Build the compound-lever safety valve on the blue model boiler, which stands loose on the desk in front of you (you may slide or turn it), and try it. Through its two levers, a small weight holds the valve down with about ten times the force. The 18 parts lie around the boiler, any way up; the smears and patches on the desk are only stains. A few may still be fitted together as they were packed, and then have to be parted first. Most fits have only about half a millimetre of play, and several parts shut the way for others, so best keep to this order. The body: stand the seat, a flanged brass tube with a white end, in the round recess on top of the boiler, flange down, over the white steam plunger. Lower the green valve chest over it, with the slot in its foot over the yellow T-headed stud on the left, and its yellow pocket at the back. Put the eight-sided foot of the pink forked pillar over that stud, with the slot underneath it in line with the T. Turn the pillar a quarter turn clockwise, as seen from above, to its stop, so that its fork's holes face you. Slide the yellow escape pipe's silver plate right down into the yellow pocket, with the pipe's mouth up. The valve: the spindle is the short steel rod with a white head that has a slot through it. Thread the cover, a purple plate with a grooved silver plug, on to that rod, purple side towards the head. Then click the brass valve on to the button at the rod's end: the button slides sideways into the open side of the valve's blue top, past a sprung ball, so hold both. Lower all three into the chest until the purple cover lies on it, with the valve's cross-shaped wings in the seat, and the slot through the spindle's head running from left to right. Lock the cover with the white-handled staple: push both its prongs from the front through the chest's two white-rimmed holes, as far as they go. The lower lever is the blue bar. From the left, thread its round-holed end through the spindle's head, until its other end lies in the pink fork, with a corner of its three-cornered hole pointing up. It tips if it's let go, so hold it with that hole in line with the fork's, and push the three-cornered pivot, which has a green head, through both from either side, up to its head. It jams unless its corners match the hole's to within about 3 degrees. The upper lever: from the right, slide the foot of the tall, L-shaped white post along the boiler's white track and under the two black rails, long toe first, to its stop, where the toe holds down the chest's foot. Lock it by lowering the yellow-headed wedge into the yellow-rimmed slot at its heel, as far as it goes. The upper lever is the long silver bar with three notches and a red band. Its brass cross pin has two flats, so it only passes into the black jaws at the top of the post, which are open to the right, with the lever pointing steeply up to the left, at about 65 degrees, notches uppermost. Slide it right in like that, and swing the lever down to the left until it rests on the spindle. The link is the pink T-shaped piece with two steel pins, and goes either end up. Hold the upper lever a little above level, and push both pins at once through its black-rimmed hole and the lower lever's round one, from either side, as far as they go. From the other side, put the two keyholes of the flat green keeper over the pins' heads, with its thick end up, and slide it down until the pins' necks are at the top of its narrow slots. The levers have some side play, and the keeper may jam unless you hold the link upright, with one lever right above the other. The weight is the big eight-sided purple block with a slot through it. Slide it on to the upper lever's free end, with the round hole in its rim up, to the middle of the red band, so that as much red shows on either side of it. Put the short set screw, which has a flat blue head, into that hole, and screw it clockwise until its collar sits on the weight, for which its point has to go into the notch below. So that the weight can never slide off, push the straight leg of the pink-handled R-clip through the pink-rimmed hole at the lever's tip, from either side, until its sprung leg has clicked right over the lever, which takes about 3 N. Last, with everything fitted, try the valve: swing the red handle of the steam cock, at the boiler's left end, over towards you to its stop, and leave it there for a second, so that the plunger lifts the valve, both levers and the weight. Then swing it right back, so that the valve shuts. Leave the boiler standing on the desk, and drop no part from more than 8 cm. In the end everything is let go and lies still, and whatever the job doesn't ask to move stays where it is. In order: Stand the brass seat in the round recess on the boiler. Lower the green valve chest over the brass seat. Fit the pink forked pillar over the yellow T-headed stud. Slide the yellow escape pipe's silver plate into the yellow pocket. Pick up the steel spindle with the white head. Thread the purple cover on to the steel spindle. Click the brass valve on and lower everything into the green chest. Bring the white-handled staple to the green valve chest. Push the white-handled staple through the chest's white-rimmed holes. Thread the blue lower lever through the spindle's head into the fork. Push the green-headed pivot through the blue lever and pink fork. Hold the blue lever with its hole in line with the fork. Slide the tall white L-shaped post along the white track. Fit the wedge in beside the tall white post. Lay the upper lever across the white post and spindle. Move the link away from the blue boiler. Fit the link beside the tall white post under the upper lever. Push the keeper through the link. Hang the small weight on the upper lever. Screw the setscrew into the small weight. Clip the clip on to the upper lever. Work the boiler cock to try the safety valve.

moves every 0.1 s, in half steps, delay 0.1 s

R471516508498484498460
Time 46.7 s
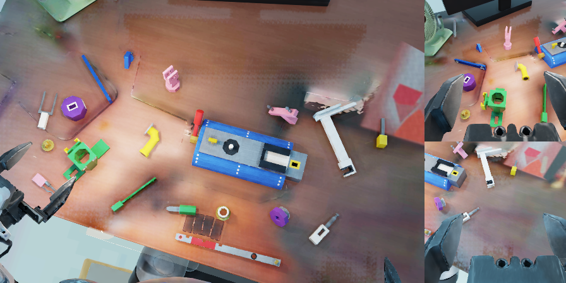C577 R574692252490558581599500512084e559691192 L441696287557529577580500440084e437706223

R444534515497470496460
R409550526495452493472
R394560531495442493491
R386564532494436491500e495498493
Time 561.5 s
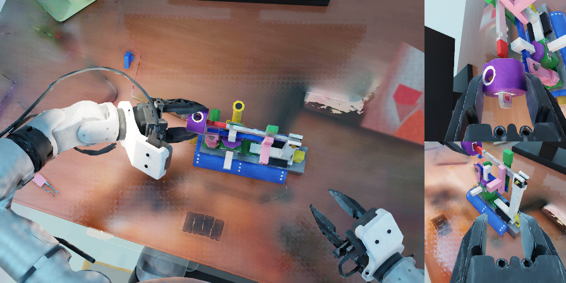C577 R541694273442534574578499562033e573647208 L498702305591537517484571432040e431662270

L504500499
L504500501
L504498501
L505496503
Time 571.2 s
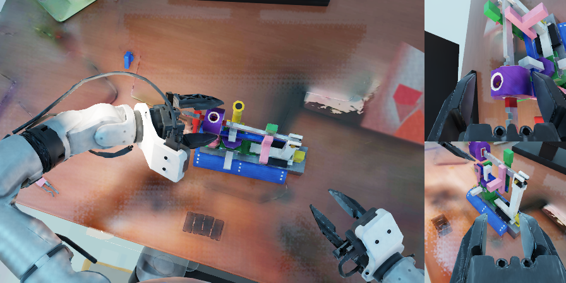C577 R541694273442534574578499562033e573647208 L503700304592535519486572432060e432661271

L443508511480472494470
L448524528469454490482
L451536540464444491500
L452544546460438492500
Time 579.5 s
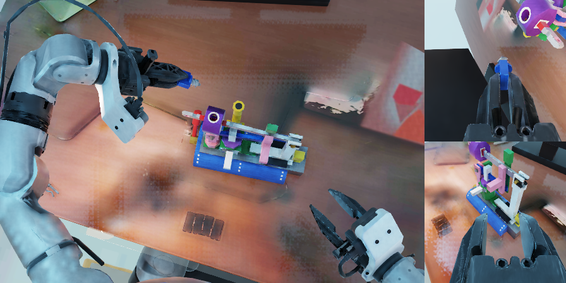C577 R541694273442534574578499562033e573647208 L491687316583555506449581471008e439665277

L521498473535540552494
L521500473535538554494
L521502473537536554494
L521504473537534556494
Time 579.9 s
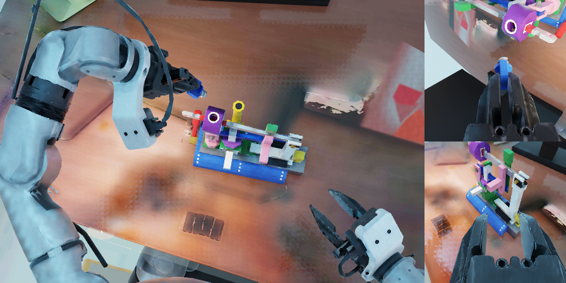C577 R541694273442534574578499562033e573647208 L495686312563577503423563505008e444658279

L521508473537532556494
L522512475538530558494
L522516477540526557494
L520514480536522550494e538458497
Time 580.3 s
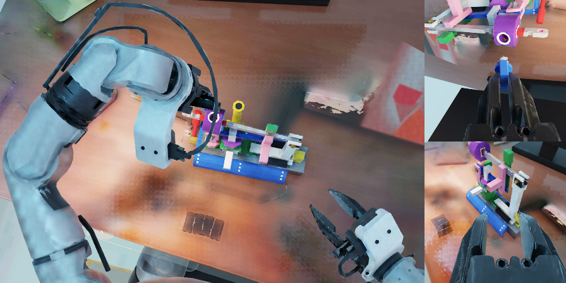C577 R541694273442534574578499562033e573647208 L499686307535592514410529534008e450652280

L515512485531518543494e537458493
L507512493518510527494
L501514496505504513494
L498506500
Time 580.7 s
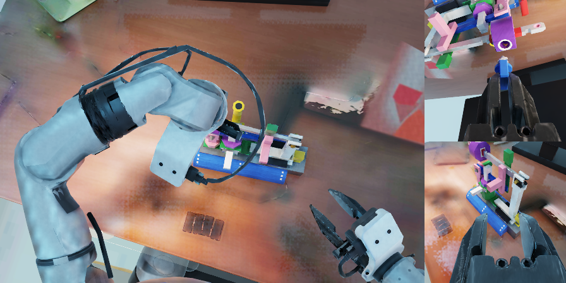C577 R541694273442534574578499562033e573647208 L502687305517595527411502546008e455646279

hold
hold
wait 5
L502504500
L502508498502498500494
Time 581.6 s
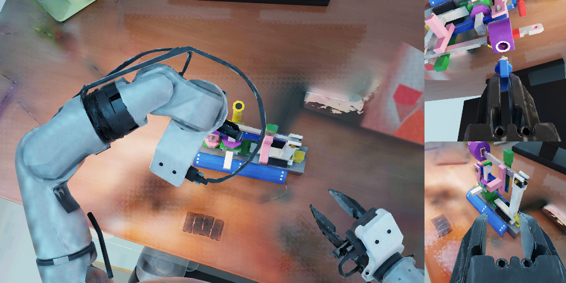C577 R541694273442534574578499562033e573647208 L501688305516595527411501546008e456646279

L500512498
L500514498
L498512500
L500512500e497492496
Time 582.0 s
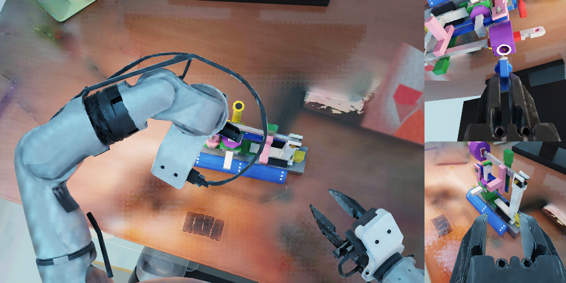C577 R541694273442534574578499562033e573647208 L502689304515595528411501546008e455646279

L500508500e499490496
L496506503
L496504501
hold
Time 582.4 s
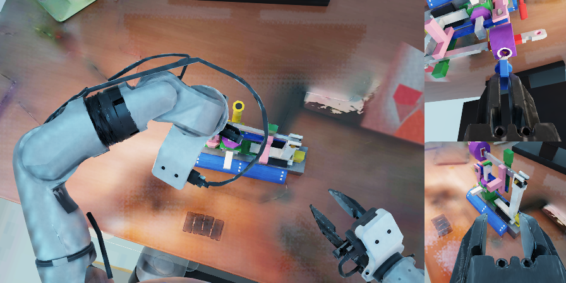C577 R541694273442534574578499562033e573647208 L502690304515595528411501546008e455645279

hold
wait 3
L500500502502500500494
hold
hold
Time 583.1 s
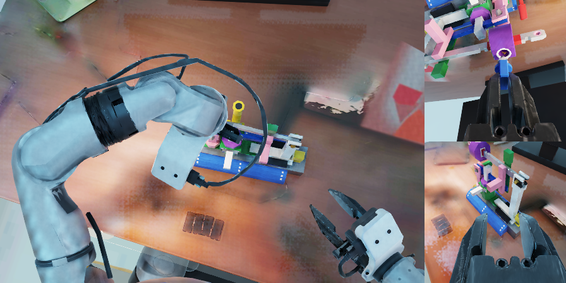C577 R541694273442534574578499562033e573647208 L502690304515595529411501546008e455645279

hold
hold
hold
L500502498
L500506498502500498494
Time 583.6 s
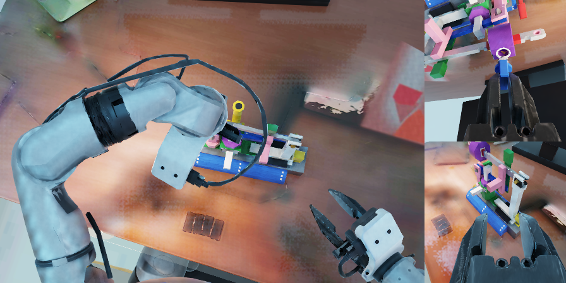C577 R541694273442534574578499562033e573647208 L501690304515594529411501546008e455645279

L500508500
L502510500
L502512500
L502512500
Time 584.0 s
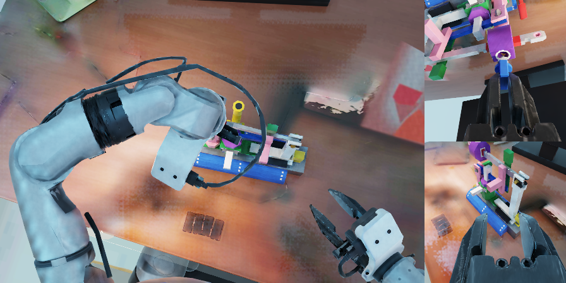C577 R541694273442534574578499562033e573647208 L501691304516594530411501545008e454646279

L502512500
L502512500
L502512498
L502512498
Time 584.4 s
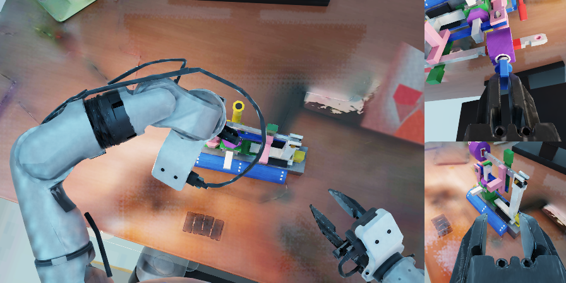C577 R541694273442534574578499562033e573647208 L501693305516594530411501545008e454647279

L502508500
L502506500
hold
hold
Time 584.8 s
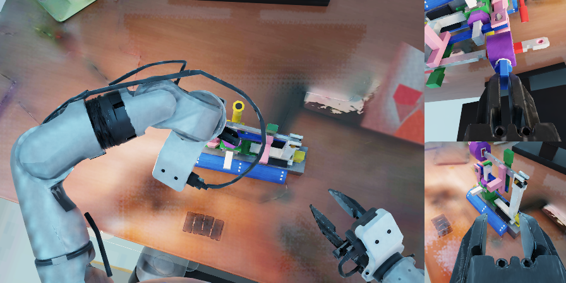C577 R541694273442534574578499562033e573647208 L502694305516594530411501546008e454647279

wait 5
L500498500500514500506
L500498502502530502500
L500498502502540502500
L498500502502544502500
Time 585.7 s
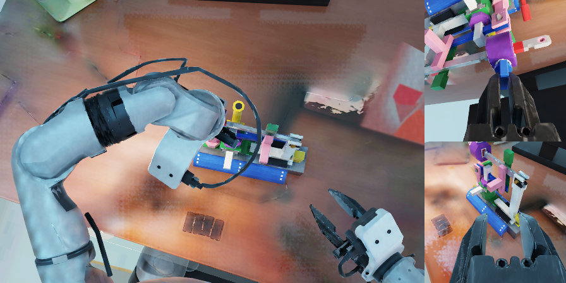C577 R541694273442534574578499562033e573647208 L502695304519594528414501552008e454648280

L498500500502544502500
L498500500503544504500
L498500500503544504500
L496498501503544504500
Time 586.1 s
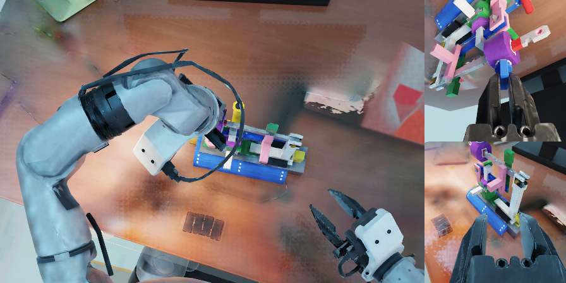C577 R541694273442534574578499562033e573647208 L502695305526594523433500575008e455650280

L496498503505546503500
L496498503505546503500e507512505
L495496505505544503500e500498500
L493496505507544505500
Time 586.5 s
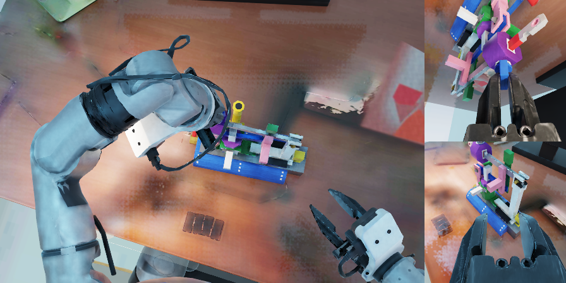C577 R541694273442534574578499562033e573647208 L503695304532594514456502590008e456653282

L493498507509542506500
L492498510509542506500
L495502507507544507500
L495504505507546505500
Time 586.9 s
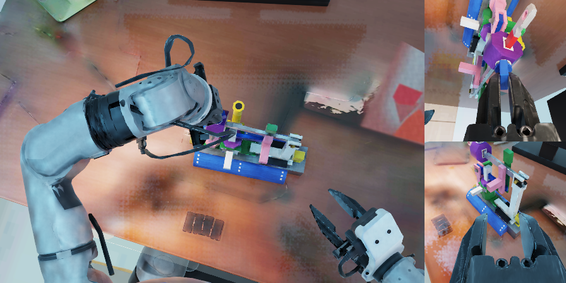C577 R541694273442534574578499562033e573647208 L503694304534594507481499598008e455650280

L494506503505546505500
L493508503503544504500
L493506503503544504500
L493506505503542504500
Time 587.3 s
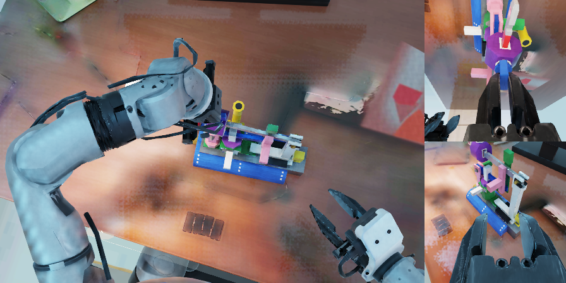C577 R541694273442534574578499562033e573647208 L503694303534594500509497600008e455642277

L493506505503542506500
L493504505503540504500
L493502505503526504500
L493500507502510502500
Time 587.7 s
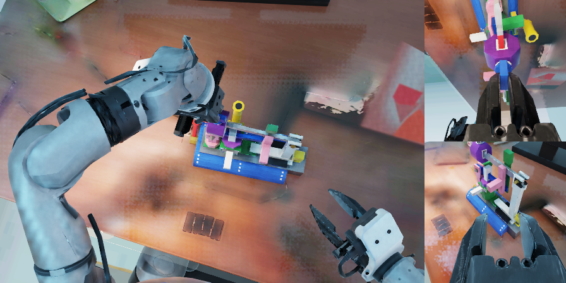C577 R541694273442534574578499562033e573647208 L503695303532594492534497594008e457639276

L493500507
L493500507
L493500507
L493500505
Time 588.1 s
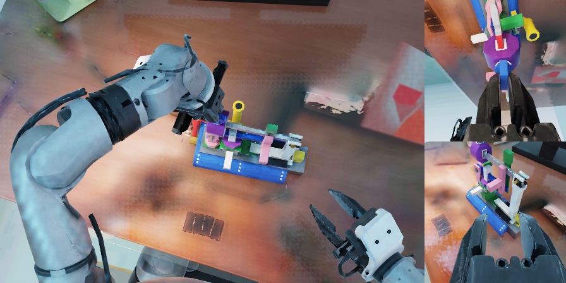C577 R541694273442534574578499562033e573647208 L503695303532594491537497593008e457639276

L495500505
L495500505
L495500505
L495500505
L495500505
L495500505
L495500505
L496500503
L496500503
L496500503
L496500503
L496500503
L496500503
L496500503
L496500503
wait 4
L498500500
L496500501
hold
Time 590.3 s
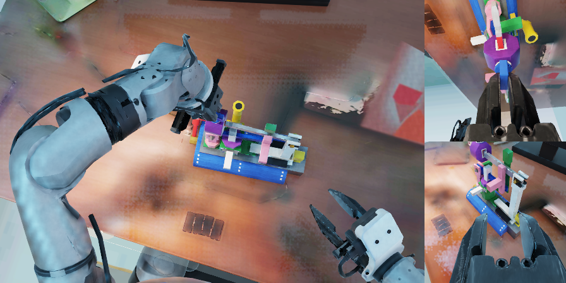C577 R541694273442534574578499562033e573647208 L502695304531595491536496593008e457638276

hold
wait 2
L500498500500488498500
L500498502500476498500
L502498500498466498500
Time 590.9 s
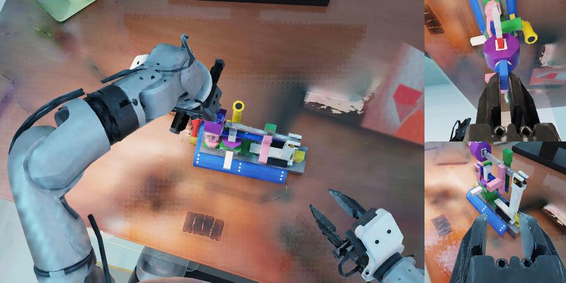C577 R541694273442534574578499562033e573647208 L502695304532595492536496593008e457638276

L507498497497466496500e512478488
L509496496499466496500e513476485
L506500497497464496500
L506502497497464494500
